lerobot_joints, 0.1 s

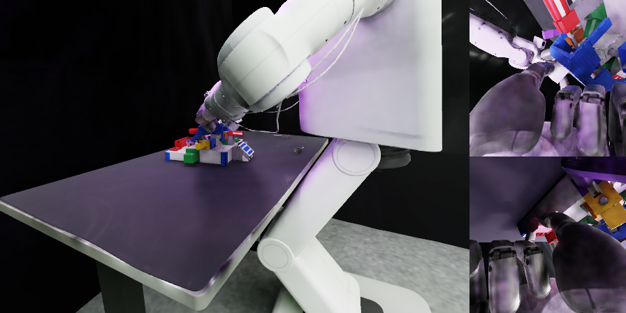R joints 63 -24 22 47 -111 10 17, 576 -93 52, -7 49 -87, -99 -16 -1, 15, tips -36 -84 195, -34 -105 195, -18 -75 99, 1 -78 90, 19 -87 80. L joints 43 -48 26 104 -79 -15 -20, 454 21 146, 16 -85 -51, 96 26 -14, 17, tips -41 83 194, -40 109 195, -17 75 101, 3 76 93, 21 82 84. Camera -30 775 243, 47 -85 -26, -88 -48 0
{"right_j1.pos": 63.2, "right_j2.pos": -24.2, "right_j3.pos": 21.5, "right_j4.pos": 47.5, "right_j5.pos": -110.8, "right_j6.pos": 9.6, "right_j7.pos": 17.2, "right_grip.pos": 16, "right_thumb_x.pos": -35.7, "right_thumb_y.pos": -83.5, "right_thumb_z.pos": 195.4, "right_index_x.pos": -33.6, "right_index_y.pos": -104.9, "right_index_z.pos": 194.9, "right_middle_x.pos": -17.5, "right_middle_y.pos": -74.6, "right_middle_z.pos": 98.9, "right_ring_x.pos": 1.1, "right_ring_y.pos": -78.3, "right_ring_z.pos": 90.5, "right_little_x.pos": 19.4, "right_little_y.pos": -86.6, "right_little_z.pos": 80.0, "left_j1.pos": 43.3, "left_j2.pos": -47.8, "left_j3.pos": 25.5, "left_j4.pos": 103.8, "left_j5.pos": -79.1, "left_j6.pos": -15.1, "left_j7.pos": -20.4, "left_grip.pos": 18, "left_thumb_x.pos": -40.9, "left_thumb_y.pos": 83.0, "left_thumb_z.pos": 194.3, "left_index_x.pos": -40.4, "left_index_y.pos": 109.5, "left_index_z.pos": 195.5, "left_middle_x.pos": -16.6, "left_middle_y.pos": 74.8, "left_middle_z.pos": 100.8, "left_ring_x.pos": 2.7, "left_ring_y.pos": 75.8, "left_ring_z.pos": 92.7, "left_little_x.pos": 20.6, "left_little_y.pos": 82.5, "left_little_z.pos": 84.2}

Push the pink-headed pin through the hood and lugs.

{"right_j1.pos": 63.1, "right_j2.pos": -24.1, "right_j3.pos": 21.5, "right_j4.pos": 47.9, "right_j5.pos": -110.8, "right_j6.pos": 9.7, "right_j7.pos": 16.7, "right_grip.pos": 0, "right_thumb_x.pos": -35.9, "right_thumb_y.pos": -83.1, "right_thumb_z.pos": 195.6, "right_index_x.pos": -33.5, "right_index_y.pos": -104.7, "right_index_z.pos": 194.8, "right_middle_x.pos": -17.5, "right_middle_y.pos": -74.6, "right_middle_z.pos": 98.9, "right_ring_x.pos": 1.1, "right_ring_y.pos": -78.3, "right_ring_z.pos": 90.5, "right_little_x.pos": 19.4, "right_little_y.pos": -86.7, "right_little_z.pos": 80.0, "left_j1.pos": 43.3, "left_j2.pos": -47.8, "left_j3.pos": 25.5, "left_j4.pos": 103.8, "left_j5.pos": -79.1, "left_j6.pos": -15.1, "left_j7.pos": -20.4, "left_grip.pos": 0, "left_thumb_x.pos": -41.1, "left_thumb_y.pos": 82.6, "left_thumb_z.pos": 194.5, "left_index_x.pos": -40.2, "left_index_y.pos": 108.9, "left_index_z.pos": 195.2, "left_middle_x.pos": -16.6, "left_middle_y.pos": 74.8, "left_middle_z.pos": 100.7, "left_ring_x.pos": 2.8, "left_ring_y.pos": 75.7, "left_ring_z.pos": 92.8, "left_little_x.pos": 20.6, "left_little_y.pos": 82.5, "left_little_z.pos": 84.2}
